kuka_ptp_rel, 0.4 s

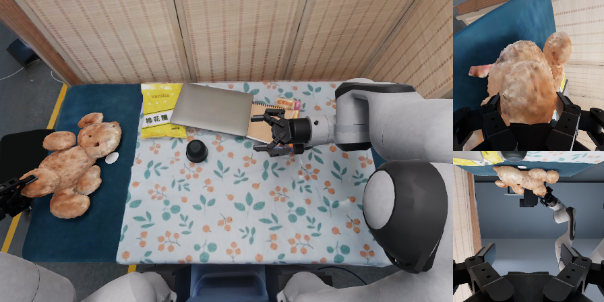R joints -7 19 -5 -133 78 82 -17, 458 -84 238, -4 100 0, -100 -4 0, 85. L joints 34 27 38 -127 -75 98 21, 334 625 114, 73 -45 -51, 40 -31 86, 65. Camera 144 -13 896, 36 1 -93, 0 -100 -2

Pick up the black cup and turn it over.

R: GRIP(84.8)
L: PTP_REL {A1 0.58, A2 -0.53, A3 0.90, A4 0.41, A5 1.59, A6 -0.75, A7 -0.38}
L: GRIP(84.9)
